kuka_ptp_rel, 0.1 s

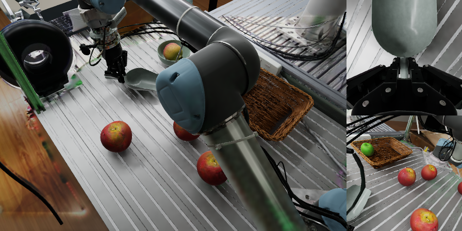R joints 0 -36 35 -79 -95 150, 773 88 27, -15 -9 -98, -53 84 0, 17. Camera 121 391 712, 46 -39 -80, -64 -77 1

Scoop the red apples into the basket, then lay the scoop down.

PTP_REL {A1 -0.51, A2 -3.12, A3 2.82, A4 -1.96, A5 1.16, A6 -0.63}
GRIP(0.0)
